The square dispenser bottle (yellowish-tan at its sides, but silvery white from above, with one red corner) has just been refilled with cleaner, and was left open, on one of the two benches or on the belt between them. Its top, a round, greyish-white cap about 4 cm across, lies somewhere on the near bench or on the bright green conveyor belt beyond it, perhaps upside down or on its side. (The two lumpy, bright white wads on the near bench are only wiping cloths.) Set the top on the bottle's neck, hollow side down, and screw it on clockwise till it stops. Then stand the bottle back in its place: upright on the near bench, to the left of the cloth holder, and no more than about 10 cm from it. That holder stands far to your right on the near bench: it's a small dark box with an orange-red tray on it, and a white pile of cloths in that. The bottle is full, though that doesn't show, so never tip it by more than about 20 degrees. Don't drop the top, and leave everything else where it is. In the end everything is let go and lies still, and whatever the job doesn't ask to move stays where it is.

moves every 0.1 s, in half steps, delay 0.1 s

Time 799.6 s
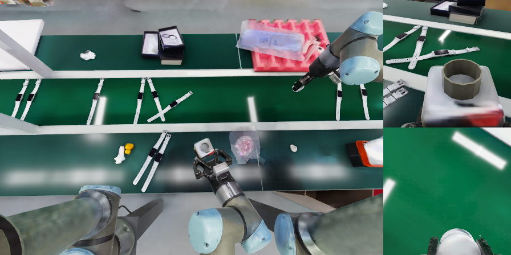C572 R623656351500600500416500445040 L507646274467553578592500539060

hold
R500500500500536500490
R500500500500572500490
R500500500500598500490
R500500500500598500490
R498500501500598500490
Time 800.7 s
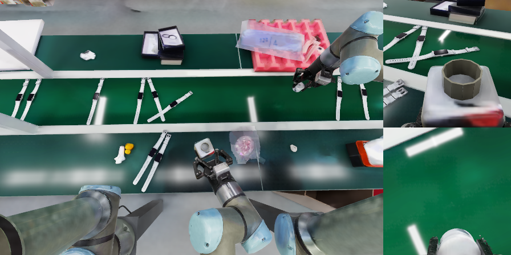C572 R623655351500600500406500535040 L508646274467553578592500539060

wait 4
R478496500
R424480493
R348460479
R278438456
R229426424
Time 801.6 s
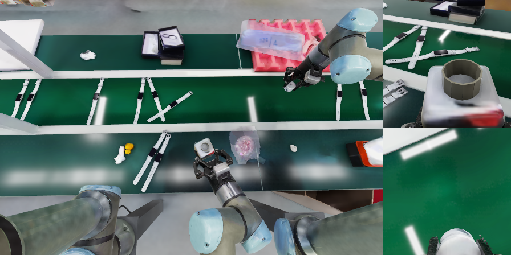C572 R605652349500600500406500535040 L508646274467553578592500539060

R316448440
R306446413
R284438377
R307444387
R330446370
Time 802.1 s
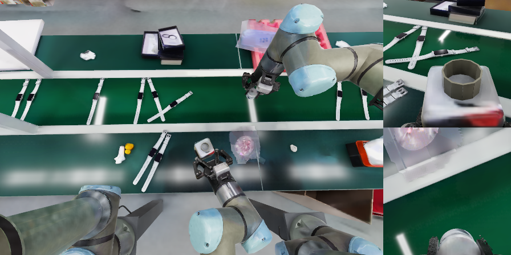C572 R554638328500600500406500535040 L508646274467553578592500539060

R330446342
R351452358
R385458366
R401462364
R388454337
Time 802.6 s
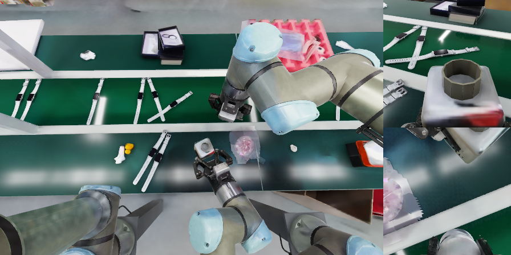C572 R523628299500600500406500535040 L508646274467553578592500539060

R439472397
R476488454
R496496489
hold
hold
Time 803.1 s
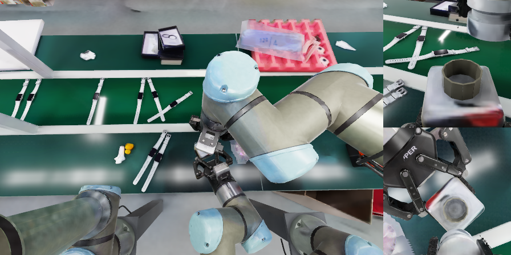C572 R511623281500600500406500535040 L508646274467553578592500539060

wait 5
R494508483
R482524453
R476532438
R486522458
R495506487
hold
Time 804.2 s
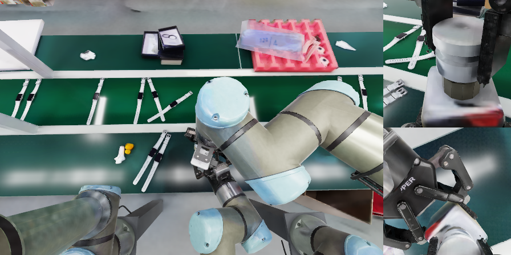C572 R508627273500600500406500535040 L508646274467553578592500539060

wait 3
R500504500
R500506500
R500508500
R500506500
R500506500
R500506500
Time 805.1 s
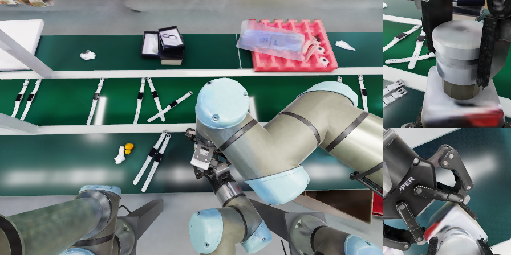C572 R508627273500600500406500535040 L508646274467553578592500539060

R500508500
R500506500
R500506500
R500506500
R500508500
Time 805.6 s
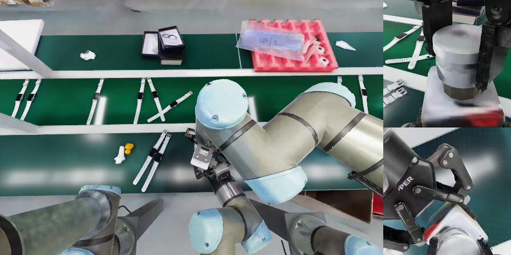C572 R508628273500600500406500535040 L508646274467553578592500539060

R500508500
R500506500
R500506500
R500506500
R500506500
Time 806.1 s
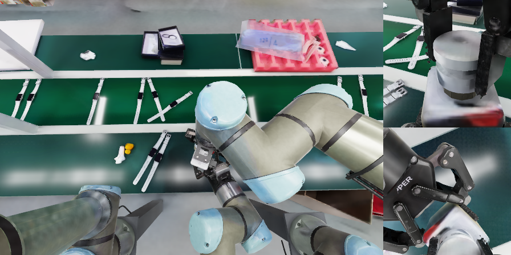C572 R508629273500600500406500535040 L508646274467553578592500539060

R500506500
R500508500
R500508500
R500506500
R500506500
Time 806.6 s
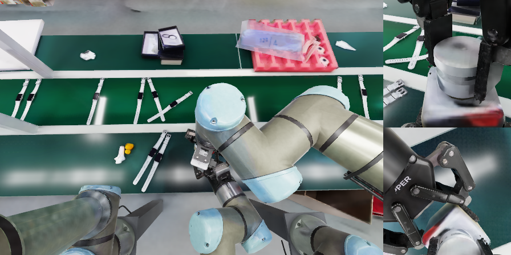C572 R508631273500600500406500535040 L508646274467553578592500539060

R500508500
R500508500
R500506500
R500506500
R500506500
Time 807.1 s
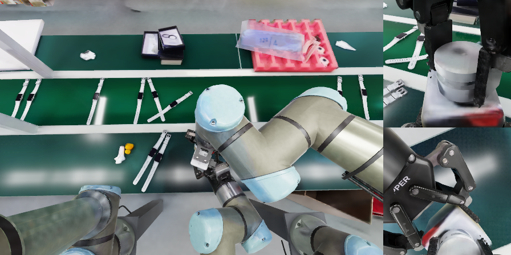C572 R508632273500600500406500535040 L508646274467553578592500539060

R500506500
R500506500
R500506500
R500508500
R500500500
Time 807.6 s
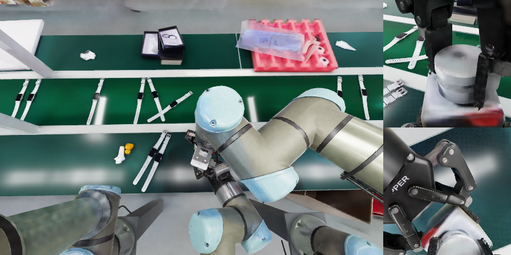C572 R508632273500600501406500535040 L508646274467553578592500539060

hold
hold
hold
R500502500500516500490
R500502500500532500490
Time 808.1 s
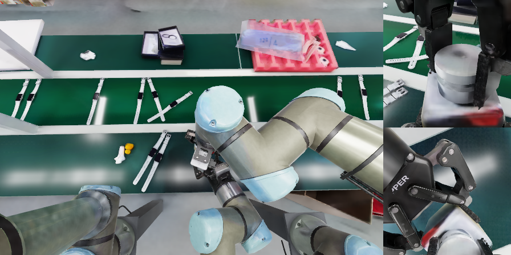C572 R508632273500600500407500536040 L508646274467553578592500539060

R500504500500552500490
R500504500500558500490
R500504500500566500490
R500504500500566500490
R499504498500570500490
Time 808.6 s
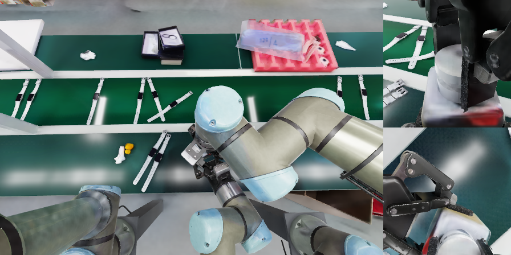C572 R508633273500600501429500570040 L508646274467553578592500539060

R501502497500568500490
R501502497500564500490
R501502497498560501490
R501502497498554501490
R501500497498550501490
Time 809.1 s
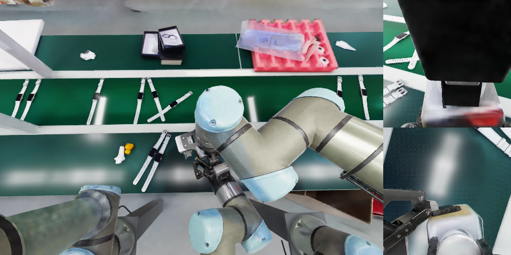C572 R508633273500600501472499596040 L508646274467553578592500539060

R500500500500544500490
R500500500500540500490
R500500500500536500490
R500500500500532500490
R500500500500530500490
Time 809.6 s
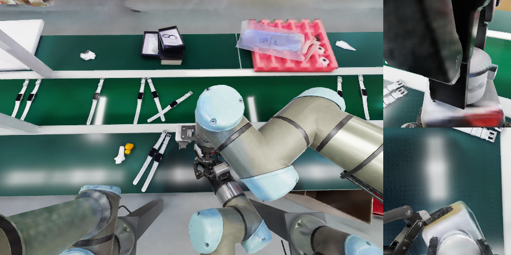C572 R508632273501600501505499600040 L508646274467553578592500539060

R499500498500528500490
R500500500500500500490
R500500500500500500490
hold
R500500500500508500490
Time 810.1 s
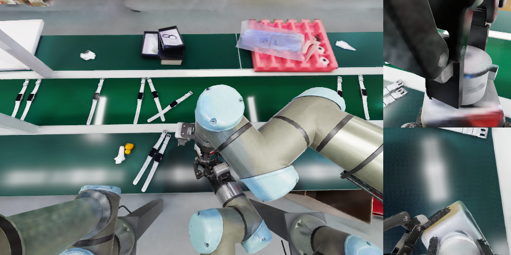C572 R508632273500600501515499599040 L508646274467553578592500539060

hold
R500498500
R500496500
R500496500
R500500500
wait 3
L497500499501500502529
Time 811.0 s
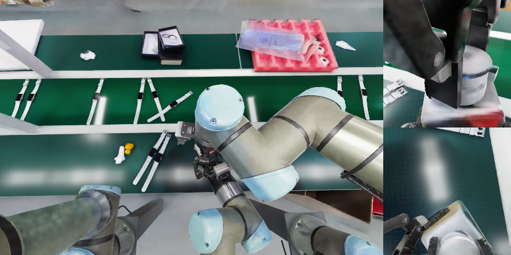C572 R508632273501600500517500599040 L508646274467553578592500539060

L499500498501500502529
L499500498500500500529
L504500499500500500522
L502500499500500500508
hold
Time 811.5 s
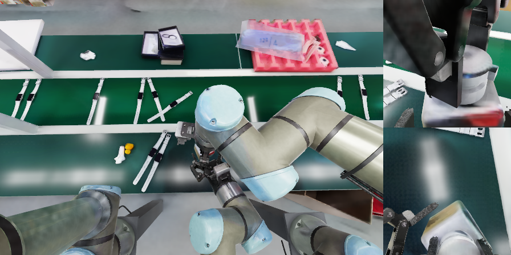C572 R508632273500600501516499599040 L508646274466553578592500540088

hold
hold
L510488481
L527462442
L542436407
L535438412
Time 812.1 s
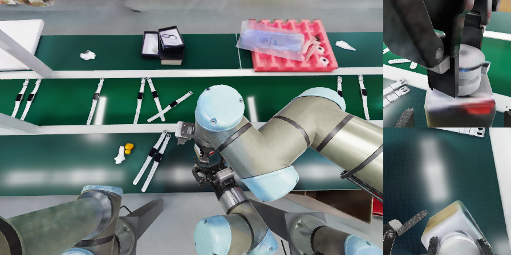C572 R508632273500600501516499599040 L510642268466553578592500540088

L518466452
L504490488
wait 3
R506500504
R523500521
R551500543500504500490
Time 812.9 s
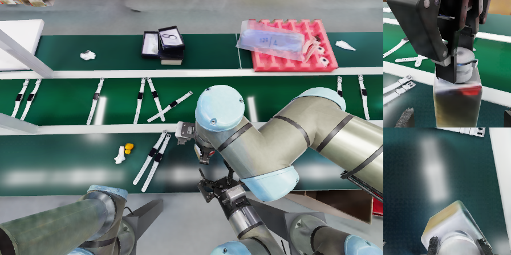C572 R509632274500600501516499599040 L514636259466553578592500540088

R581502566500506500490
R609504578500510500490
R637504589500510500490
R661504591500512500490
R683506586500512500490
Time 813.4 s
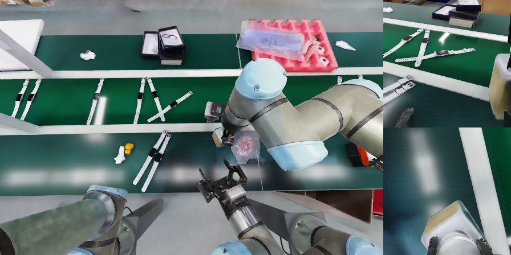C572 R531633289501600500522500598040 L514636260466553578592500540088

R700508576500512500490
R716508561500514500490
R727510544500514500490
R731512523500516500490
R729512500501514502490
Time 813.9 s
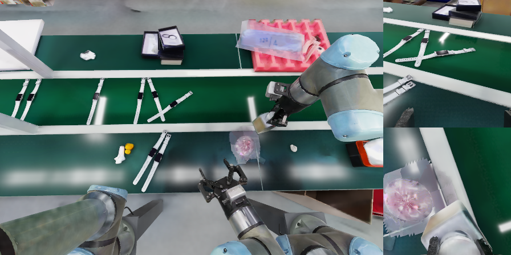C572 R578635303501600500532500595040 L514636260466553578592500540088

R721512480501514502490
R712514460500514500490
R695514445500514500490
R679514431500514500490
R658514425502514499490
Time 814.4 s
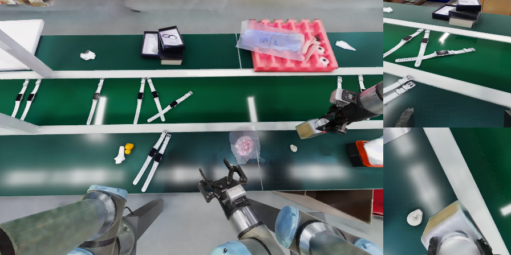C572 R627638296500600499542500591040 L514636260466553578592500540088

R637514422502512499490
R614512424500510500490
R593510430500508500490
R571510439500508500490
R550508453500506500490
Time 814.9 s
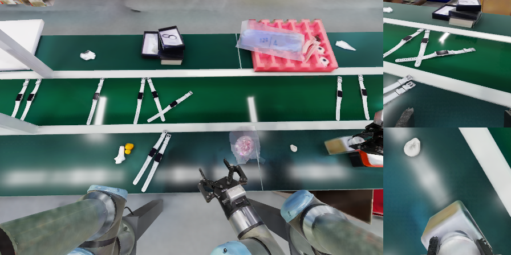C572 R654641279500600500550500587040 L514636260466553578592500540088

R532504473
R513502489
R503500497
hold
hold
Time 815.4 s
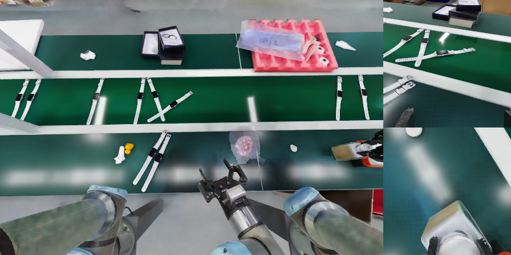C572 R659642274500600500551500586040 L514636260466553578592500540088

hold
R509516501
R520544501
R523556500
R515536499
R506512500
hold
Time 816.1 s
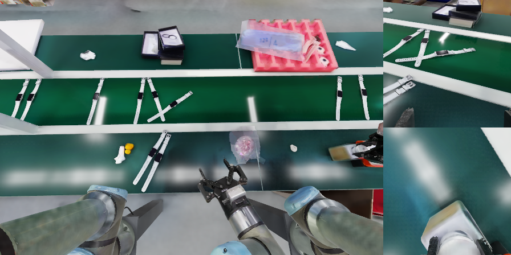C572 R662649274500600500551500586040 L514636260466553578592500540088

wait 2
R502502499
R500504500
R500506500
R500506500
R500504500
R497504499
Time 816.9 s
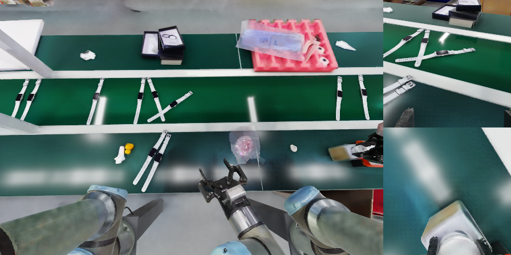C572 R663650274500600500551500586040 L514636260466553578592500540088

R497506499
R497508499
R500508500
R500500500
R500500500
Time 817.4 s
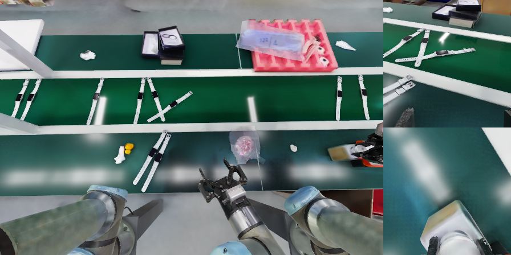C572 R663650274500600500551500586040 L514636260466553578592500540088

R498498501
R500498500
R500498500500500500530
R500498500502500499530
R500498500502500499530
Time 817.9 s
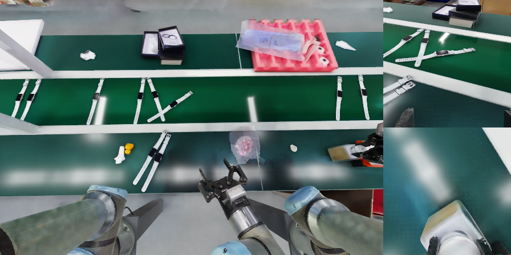C572 R663650274500600500551500586044 L514636260466553578592500540088

R500498500500500500523
R497460499500500500510
R498422501
R498390501
R500390500
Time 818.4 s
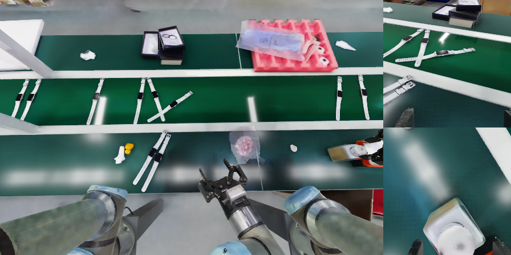C572 R663641274500600500551500586070 L514636260466553578592500540088

R498430501
R500470500
hold
hold
hold
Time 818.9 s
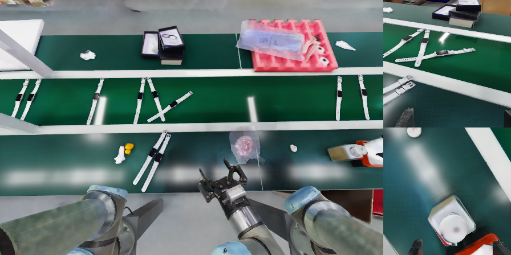C572 R663630274500600500551499586070 L514636260466553578592500540088

hold
hold
hold
hold
hold
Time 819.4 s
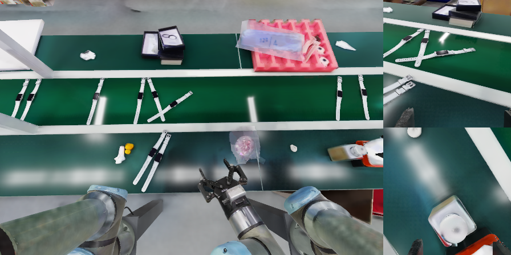C572 R663630274500600500551499586070 L514636260466553578592500540088

hold
hold
hold
hold
hold
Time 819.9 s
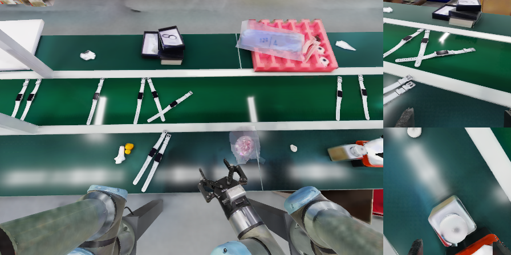C572 R663630274500600500551499586070 L514636260466553578592500540088

done
